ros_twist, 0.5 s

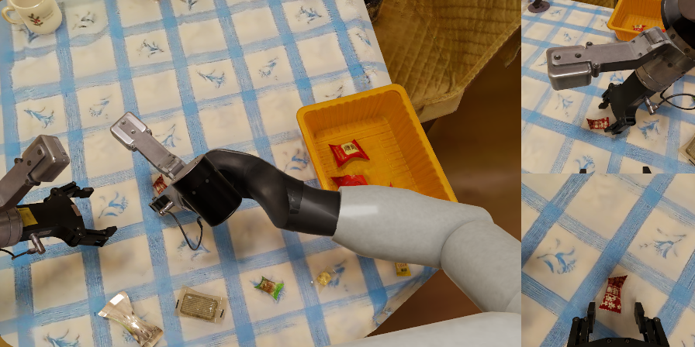R 454 130 46, 42 27 -87, 54 -84 -1, 48. L 410 238 143, 22 -61 -77, -94 -33 0, 70. Camera 119 53 861, 37 -10 -92, -27 -96 0

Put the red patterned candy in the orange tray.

right_twist: {linear: {x: -0.001, y: 0.001, z: 0.000}, angular: {x: 0.00, y: 0.00, z: 0.00}}
right_gripper: {position: 0.049}
left_twist: {linear: {x: 0.000, y: 0.000, z: 0.000}, angular: {x: 0.00, y: 0.00, z: 0.00}}
left_gripper: {position: 0.071}
